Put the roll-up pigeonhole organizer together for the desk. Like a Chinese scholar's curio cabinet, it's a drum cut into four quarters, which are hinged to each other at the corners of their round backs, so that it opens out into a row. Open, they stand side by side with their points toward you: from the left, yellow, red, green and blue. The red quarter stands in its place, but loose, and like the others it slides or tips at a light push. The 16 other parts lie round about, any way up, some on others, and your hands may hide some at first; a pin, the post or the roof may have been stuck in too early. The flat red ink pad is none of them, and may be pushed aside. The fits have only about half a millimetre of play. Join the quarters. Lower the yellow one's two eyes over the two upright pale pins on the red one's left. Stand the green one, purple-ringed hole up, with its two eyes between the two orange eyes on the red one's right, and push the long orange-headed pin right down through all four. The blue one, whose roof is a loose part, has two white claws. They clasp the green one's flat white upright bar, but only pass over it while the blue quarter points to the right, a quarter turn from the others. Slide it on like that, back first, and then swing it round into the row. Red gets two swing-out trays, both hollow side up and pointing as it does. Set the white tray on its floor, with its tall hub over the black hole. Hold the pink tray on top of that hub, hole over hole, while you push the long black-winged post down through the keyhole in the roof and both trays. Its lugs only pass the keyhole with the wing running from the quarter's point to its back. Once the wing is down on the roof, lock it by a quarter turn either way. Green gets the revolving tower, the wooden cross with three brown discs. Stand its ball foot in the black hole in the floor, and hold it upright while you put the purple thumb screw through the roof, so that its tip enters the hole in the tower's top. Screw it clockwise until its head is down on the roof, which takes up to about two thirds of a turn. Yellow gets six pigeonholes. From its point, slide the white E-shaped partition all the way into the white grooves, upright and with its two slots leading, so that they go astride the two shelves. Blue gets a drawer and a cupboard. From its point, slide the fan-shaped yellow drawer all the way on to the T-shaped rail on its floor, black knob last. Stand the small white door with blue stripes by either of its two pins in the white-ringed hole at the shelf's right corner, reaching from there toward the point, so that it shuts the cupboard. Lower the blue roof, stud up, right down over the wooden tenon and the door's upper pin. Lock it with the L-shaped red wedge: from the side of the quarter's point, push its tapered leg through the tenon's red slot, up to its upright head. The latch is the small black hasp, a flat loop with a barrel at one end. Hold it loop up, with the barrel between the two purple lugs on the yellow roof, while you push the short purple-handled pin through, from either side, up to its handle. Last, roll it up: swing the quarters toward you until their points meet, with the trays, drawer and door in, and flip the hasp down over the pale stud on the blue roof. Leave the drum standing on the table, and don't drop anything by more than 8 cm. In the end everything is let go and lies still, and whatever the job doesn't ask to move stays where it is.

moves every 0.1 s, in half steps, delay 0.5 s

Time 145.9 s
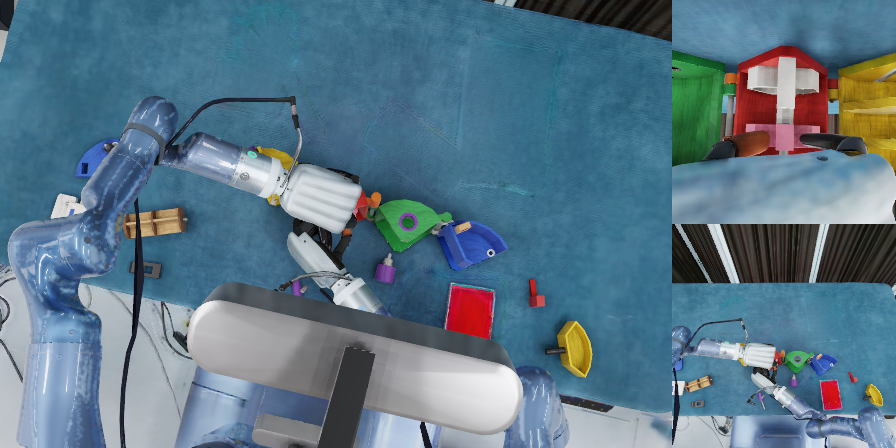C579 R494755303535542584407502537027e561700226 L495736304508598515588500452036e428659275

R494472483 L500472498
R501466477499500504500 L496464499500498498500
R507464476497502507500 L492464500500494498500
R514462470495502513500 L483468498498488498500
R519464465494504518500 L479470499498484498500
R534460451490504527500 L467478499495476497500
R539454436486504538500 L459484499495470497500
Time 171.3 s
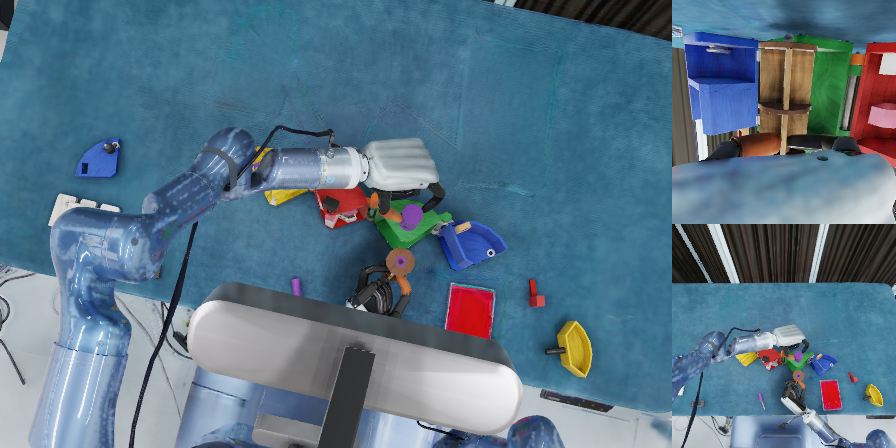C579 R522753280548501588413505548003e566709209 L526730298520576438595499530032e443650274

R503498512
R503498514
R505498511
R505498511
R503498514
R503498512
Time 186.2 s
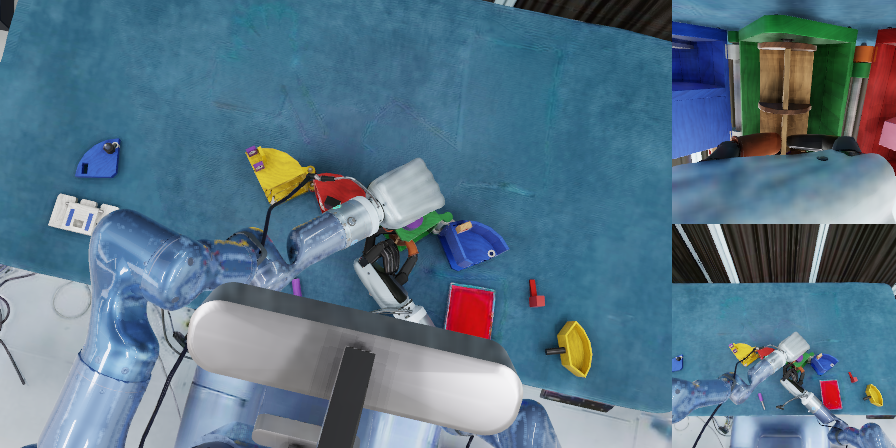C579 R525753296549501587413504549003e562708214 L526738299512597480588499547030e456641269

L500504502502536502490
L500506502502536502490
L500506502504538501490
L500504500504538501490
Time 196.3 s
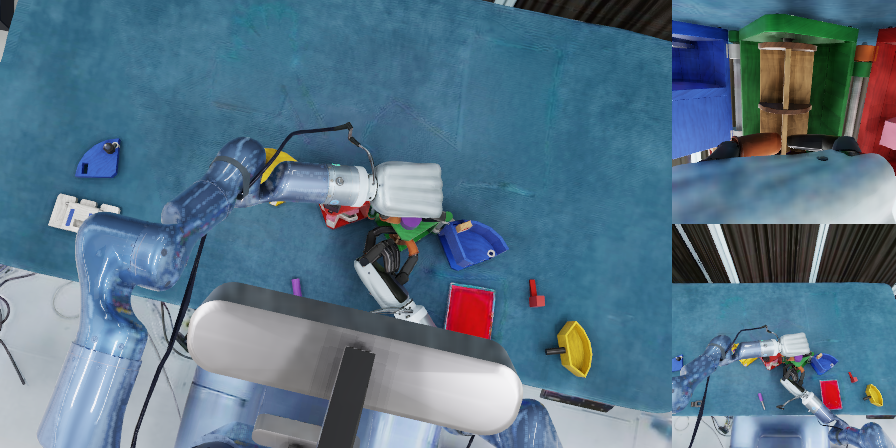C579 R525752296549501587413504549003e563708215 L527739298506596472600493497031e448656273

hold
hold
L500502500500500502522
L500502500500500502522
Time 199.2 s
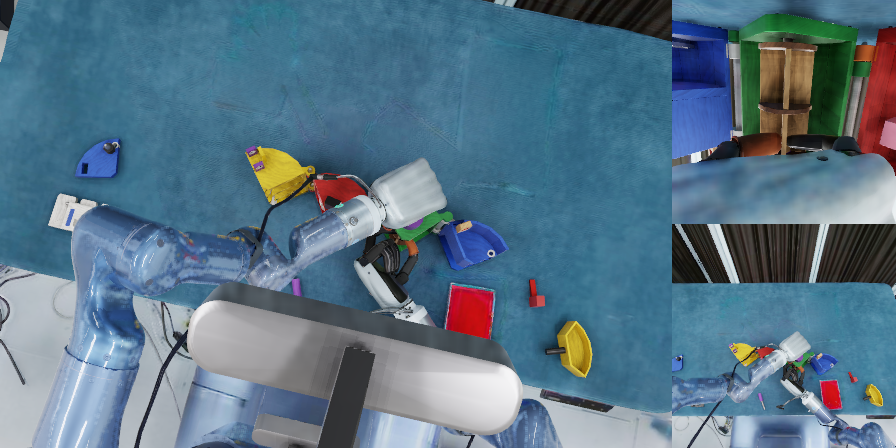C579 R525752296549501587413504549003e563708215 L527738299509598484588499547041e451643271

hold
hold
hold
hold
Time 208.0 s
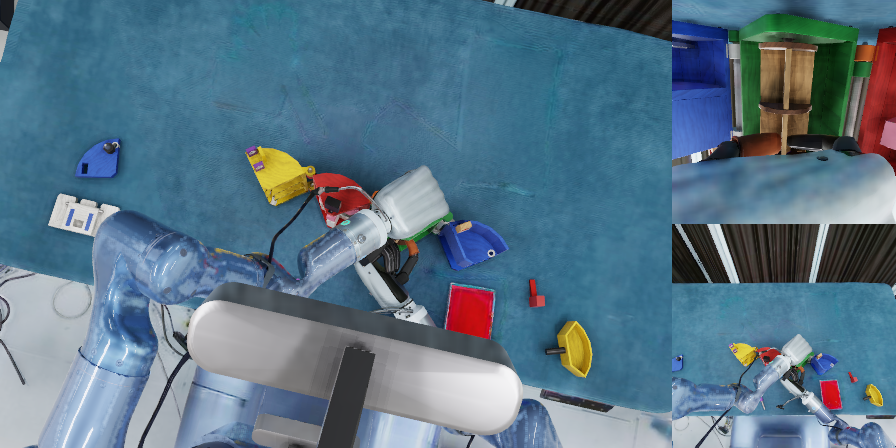C579 R525752296549501587413504549003e563708215 L527739299505600494589499545031e454644270

L502500500502530500490
L502502500502530502490
L502502500504532501490
L502502498504532501490
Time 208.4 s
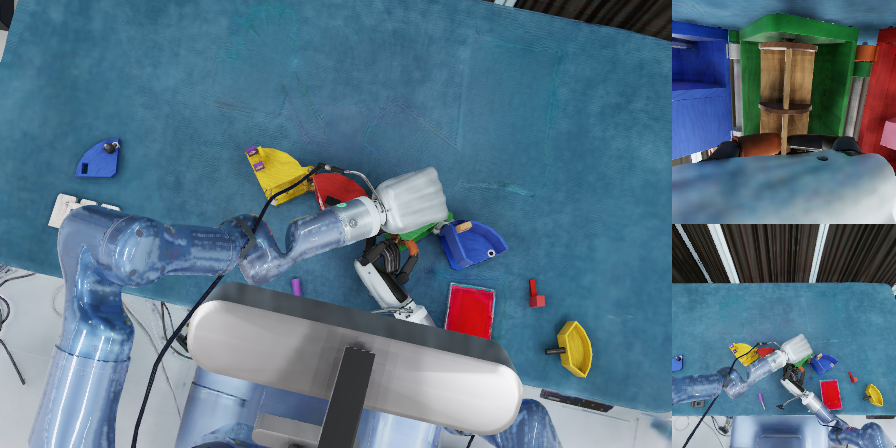C579 R525752296549501587413504549003e563708215 L527739299503600493597498523031e444646273

L502502498504532499490
L503504497504532499490
L503504497504532499490
L503502497502532500490
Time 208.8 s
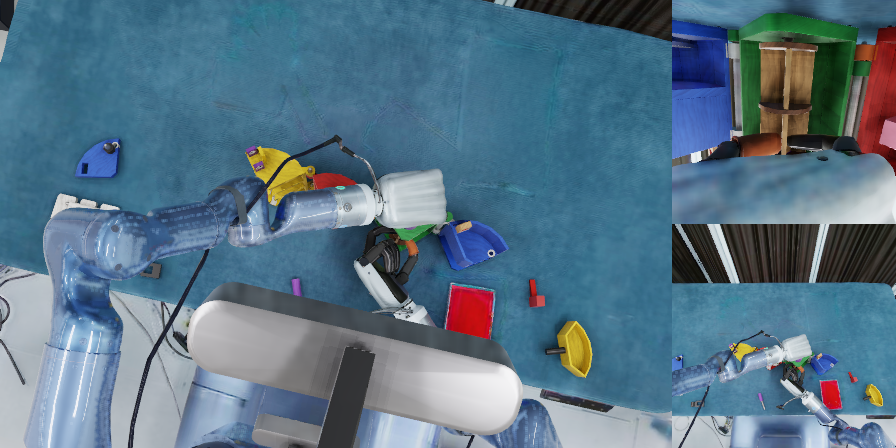C579 R525752296549501587413504549003e563708215 L527738299502600491600498504031e441650274

L503502497502532500490
L503502497504520499490
L503502497504508499490
hold
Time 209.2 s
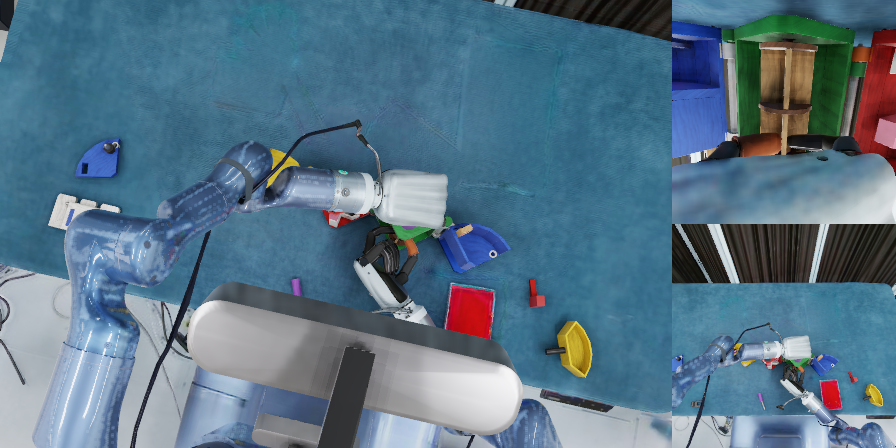C579 R525752296549501587413505549003e563708215 L527739299501600491599498486031e446653273

hold
R500500500500502500524
R500500500500502500524
R500502498500500500514
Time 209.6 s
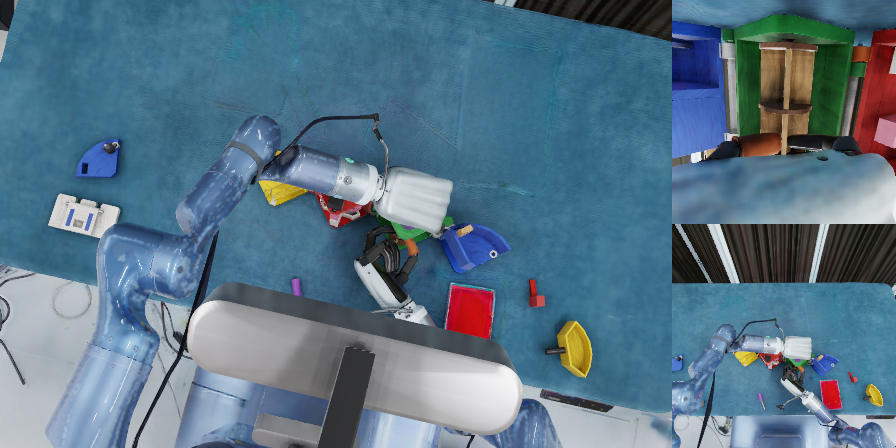C579 R525752296549501587413504549003e563708215 L527739299499600493595498470031e450662271

R502502500500500500505
hold
hold
hold
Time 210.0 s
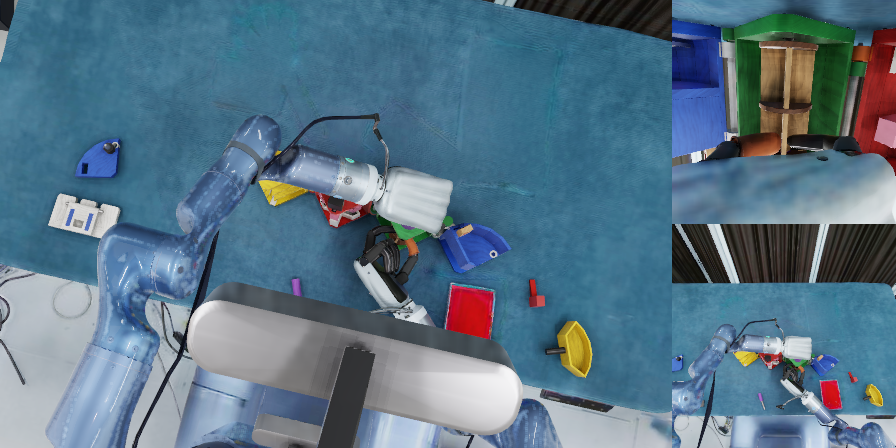C579 R525752296549501587413504549010e563708215 L527739299499600493595499470031e450663271

hold
hold
hold
hold
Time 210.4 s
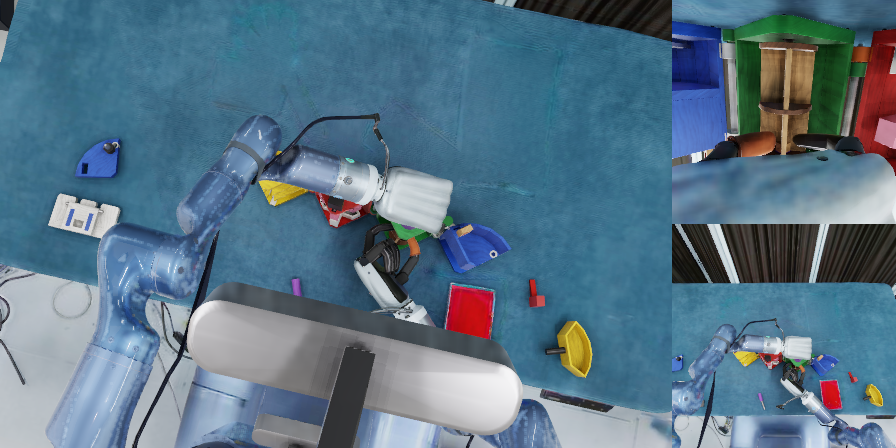C579 R525753296549501587413504549016e563708215 L527739299499600493595498470031e451663271

L500500500500500500522
L500500500500500500522
L500500500500500500518
L498502502500500500506
L497502503
L496502501
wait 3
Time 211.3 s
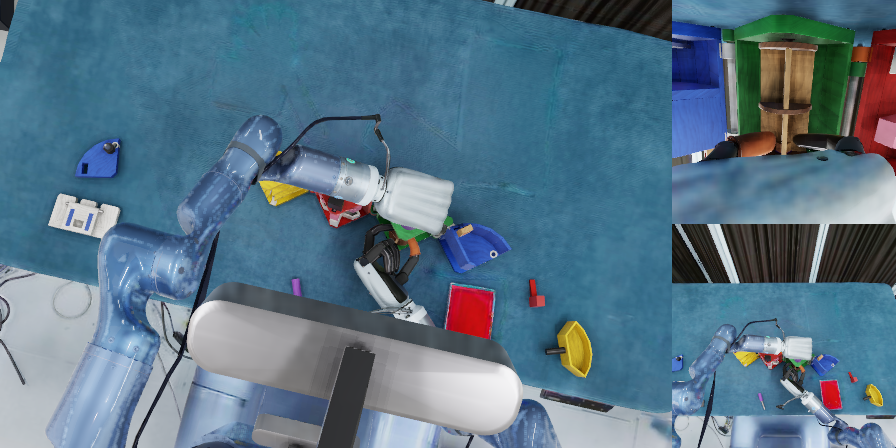C579 R525752296549501587413504549016e562708214 L528739298500600492595498470040e451663271

hold
hold
L500500502502496502500
L500500500504490501500
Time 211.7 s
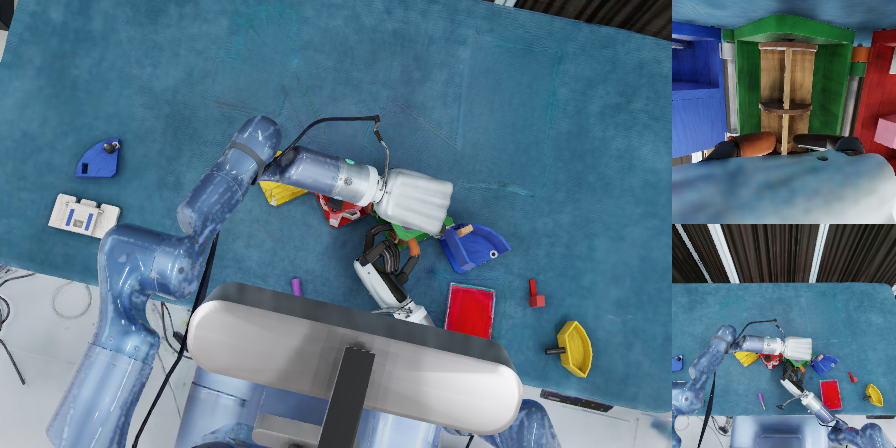C579 R525752296549501587413504549016e562708214 L527739298500600492595498470040e450663271

L500498498508472500500
L497498497513456501500
L500494500511448502500
L492502483503460505500
L497500468497468503500
L491506477501468506500
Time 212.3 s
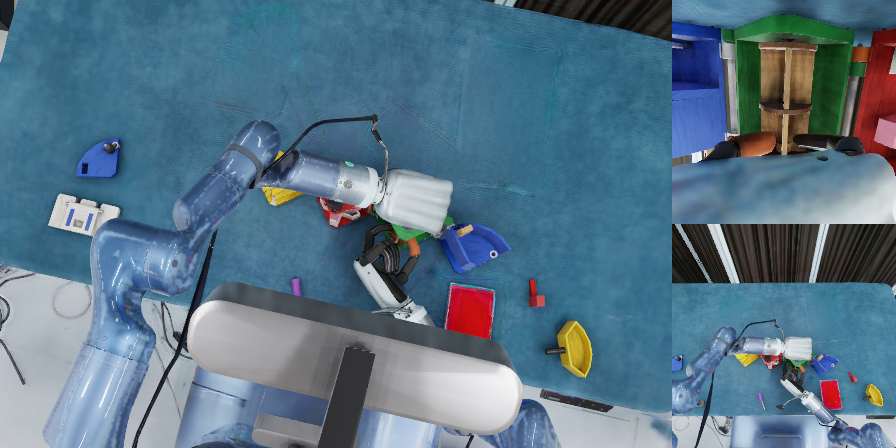C579 R525753296549501587413504549016e562708214 L528739299500600497597499475040e449658272

L492506481503458503500e570464484
L490510484510450506500e606464470
L491510486512456506500e597482468
L488512482510466506500e576496473
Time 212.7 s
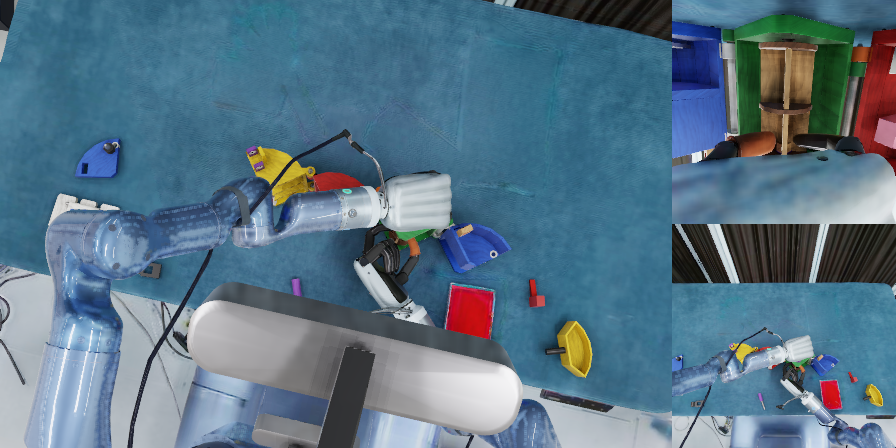C579 R525753296549501587413504549016e562708214 L528738301500600508600500502040e441650274

L494512481503486505500
L498508484
L495508489
L496506491
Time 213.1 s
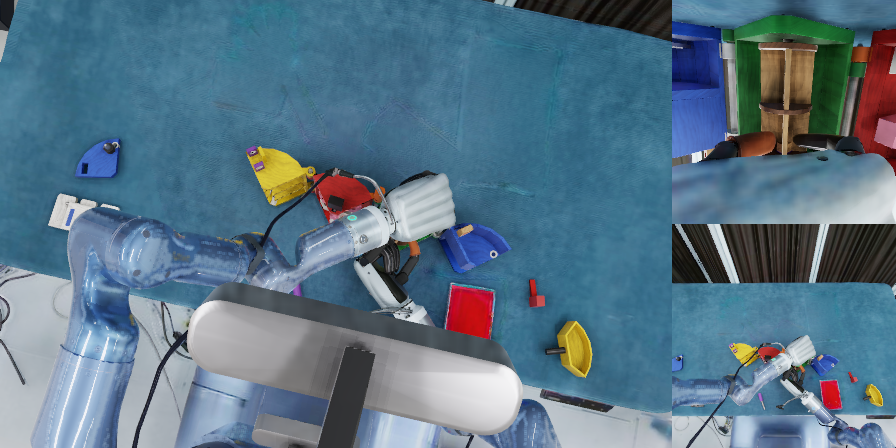C579 R525753296549501587413504549016e562708214 L528737301497599514596499528040e448646272

L496506491
L498506490
L498504492
L499502496
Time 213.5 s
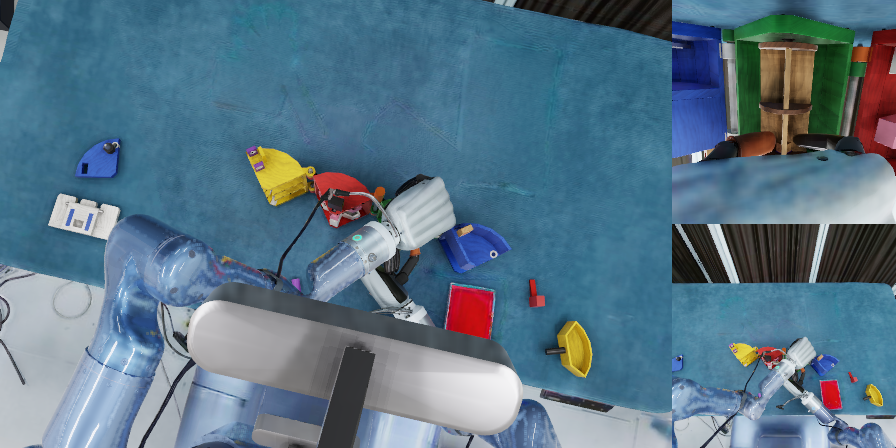C579 R525753296549501587413504549016e562708214 L527738300494598516592499539040e457646269

hold
hold
hold
hold
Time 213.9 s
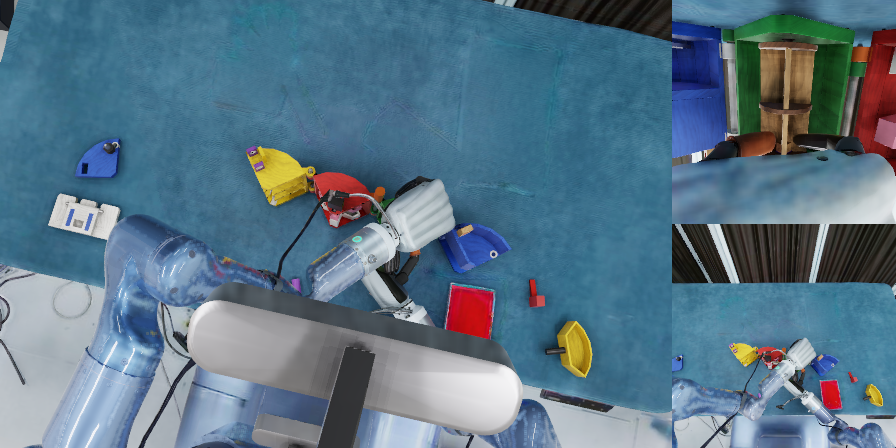C579 R525753296549501587413504549016e562708214 L527738299493598516592500539040e457646269

L500500500500500500460
L500500500500500500460
L500500500500500500475
L500500500500500500475
L500500500500500500475
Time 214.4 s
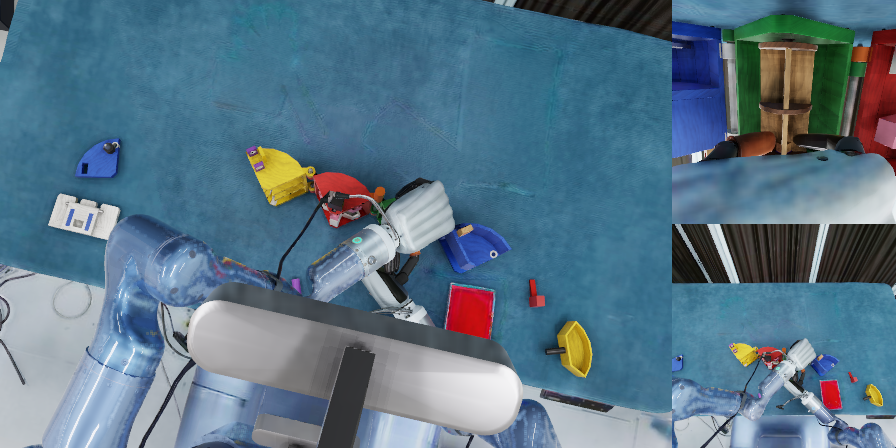C579 R525753296549501587413504549016e562708214 L527738298493598516592501538040e457646269

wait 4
L498500500497500497490
L498502500496500493490
L498500500497510495490
L500498500497520497490
L498498502500524500490
L499500504502524500490
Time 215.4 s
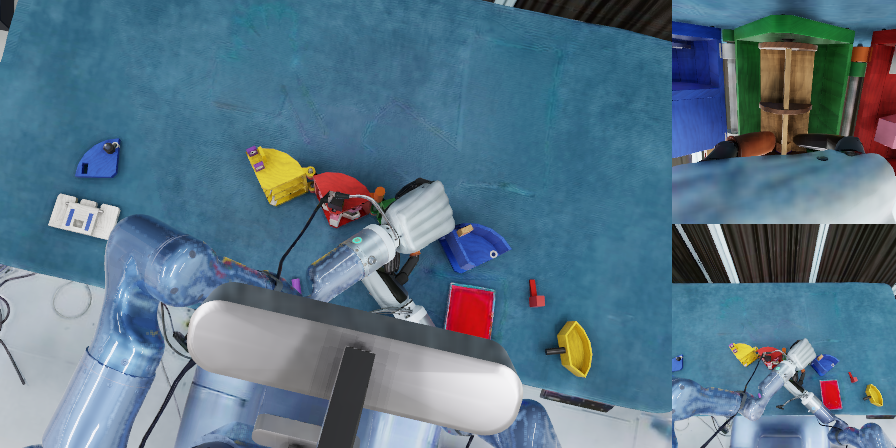C579 R525753296549501587413504549016e562708214 L527739298493599516592500538031e456646269

L499500504500524500490
L499500504500524500490
L499500504502524500490
L499500504502524500490
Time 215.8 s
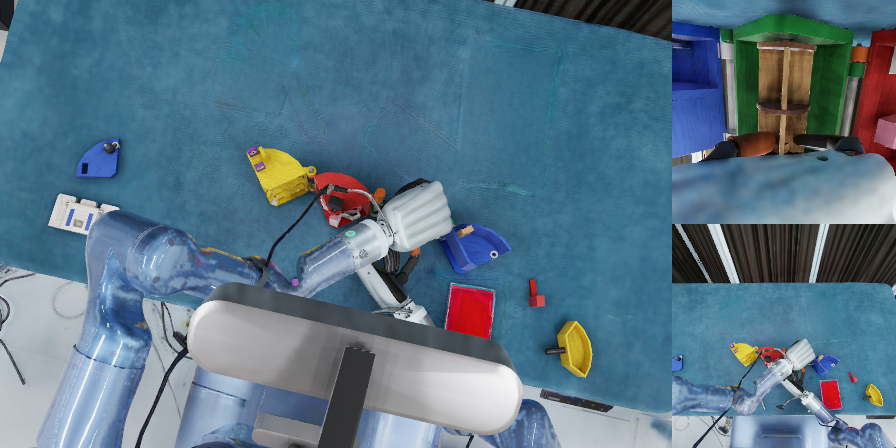C579 R525753296549501587413504549016e562708214 L527738298497599514596498530031e451647271

L499500504502526500490
L497500505502526502490
L497500507504526501490
L499500506506526501490
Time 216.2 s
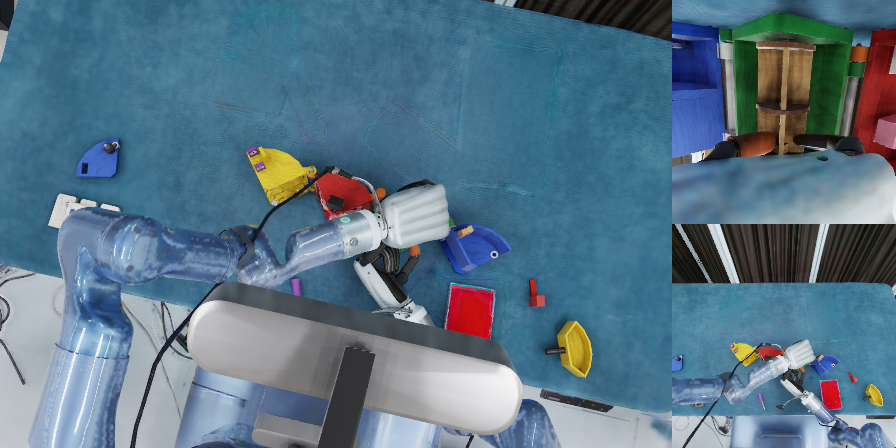C579 R525753296549501587413504549016e562708214 L527739298500599513599498513031e444648274

L501500504506526499490
L500502502504526499490
L500502502502526500490
L500502502502526500490
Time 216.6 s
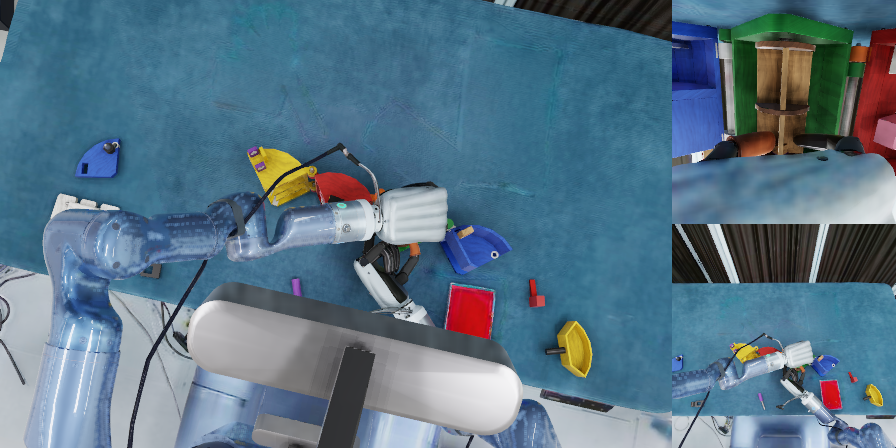C579 R525753296549501587413504549016e562708214 L527739298503599512600498496031e440650274

L500502502502526500490
L502502502502526500490
L502502500502516500490
L502502500502506500490
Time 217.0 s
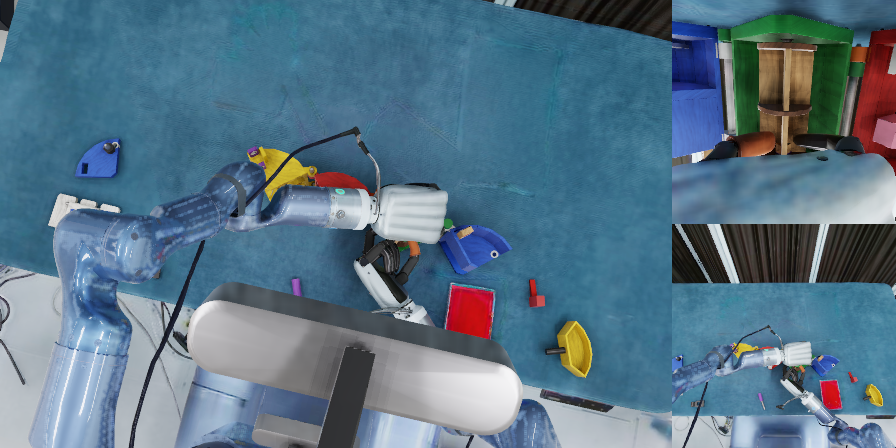C579 R525753296549501587413504549016e562708214 L527739298506599512597497476031e444653274

hold
hold
hold
L500502498500500500527
